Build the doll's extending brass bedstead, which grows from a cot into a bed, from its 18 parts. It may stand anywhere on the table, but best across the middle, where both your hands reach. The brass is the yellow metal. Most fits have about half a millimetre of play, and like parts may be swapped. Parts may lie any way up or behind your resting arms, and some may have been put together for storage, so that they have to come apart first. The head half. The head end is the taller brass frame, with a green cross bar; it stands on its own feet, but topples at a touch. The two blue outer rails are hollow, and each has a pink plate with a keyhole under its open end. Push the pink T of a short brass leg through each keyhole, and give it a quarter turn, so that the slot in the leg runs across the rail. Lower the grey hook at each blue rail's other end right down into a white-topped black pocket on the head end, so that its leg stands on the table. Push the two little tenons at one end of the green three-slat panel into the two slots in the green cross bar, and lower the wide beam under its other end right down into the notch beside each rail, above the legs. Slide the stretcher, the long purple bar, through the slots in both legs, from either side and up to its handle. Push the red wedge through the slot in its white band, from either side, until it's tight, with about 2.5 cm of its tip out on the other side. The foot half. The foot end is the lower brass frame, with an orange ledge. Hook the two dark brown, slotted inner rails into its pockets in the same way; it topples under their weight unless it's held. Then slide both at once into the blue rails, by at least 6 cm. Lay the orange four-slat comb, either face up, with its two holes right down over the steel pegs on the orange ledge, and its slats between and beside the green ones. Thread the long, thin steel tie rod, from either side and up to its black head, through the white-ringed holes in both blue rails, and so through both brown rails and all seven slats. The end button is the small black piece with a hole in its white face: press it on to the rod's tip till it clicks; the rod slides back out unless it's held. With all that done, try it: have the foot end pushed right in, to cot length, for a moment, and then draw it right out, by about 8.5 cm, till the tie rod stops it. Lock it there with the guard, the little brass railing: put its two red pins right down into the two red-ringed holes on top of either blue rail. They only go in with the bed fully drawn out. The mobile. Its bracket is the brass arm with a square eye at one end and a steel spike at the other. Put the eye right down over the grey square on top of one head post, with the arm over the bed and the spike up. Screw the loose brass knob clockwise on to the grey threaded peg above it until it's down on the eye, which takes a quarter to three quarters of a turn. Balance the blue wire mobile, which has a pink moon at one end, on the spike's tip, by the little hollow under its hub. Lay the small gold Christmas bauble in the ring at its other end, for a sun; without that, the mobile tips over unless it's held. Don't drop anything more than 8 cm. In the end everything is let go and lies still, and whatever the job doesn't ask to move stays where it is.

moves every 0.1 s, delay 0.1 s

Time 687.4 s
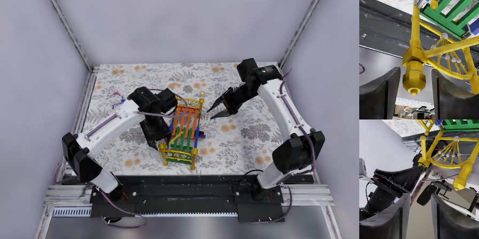C560 R521669354434575499556549433025 L474688330505600499590496544038

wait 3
L501501499
L501501498500502501500
L502501495500503502500
L502502493500504502500
L502502494499503502500
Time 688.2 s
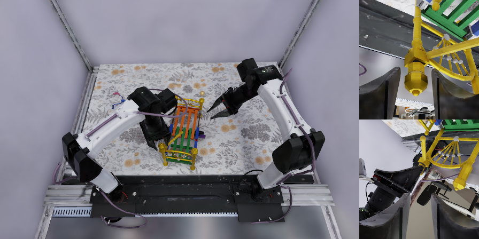C560 R521669354434575499556549433025 L474688330503600499590497543038

L503502495499503501500
L502502497
L502502497
L502502498
L502502498
L502502498
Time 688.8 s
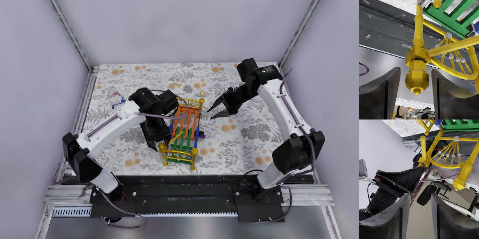C560 R521669354434575499556549433025 L474688329503600499591498541038

L502501498
L501501499
hold
hold
